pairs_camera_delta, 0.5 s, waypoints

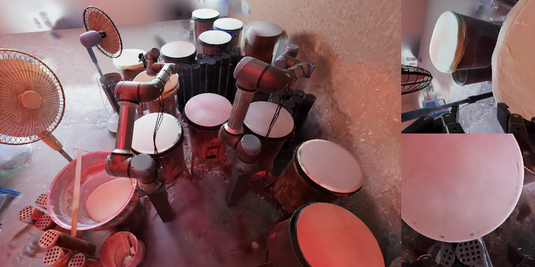R 568 -325 1369, 0 63 77, -74 -52 43, 87. L -505 -594 1581, -57 -2 82, 43 84 32, 55. Camera 1823, 0 -64 -77

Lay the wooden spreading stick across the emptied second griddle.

R: position x=+0 y=+0 z=+0 rotation rx=+0.0 ry=+0.0 rz=+0.1 grip=+1 | L: position x=-161 y=+145 z=-57 rotation rx=-13.2 ry=+5.7 rz=-8.3 grip=-1
